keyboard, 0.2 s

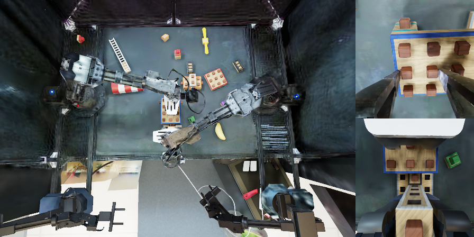R -20 915 112, -1 97 26, 100 1 0, 31. L -29 927 250, -2 100 0, 0 0 -100, 45. Camera 1035, 1 98 19, 100 -1 0

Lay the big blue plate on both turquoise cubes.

R> x11 L> a1 f5 x12
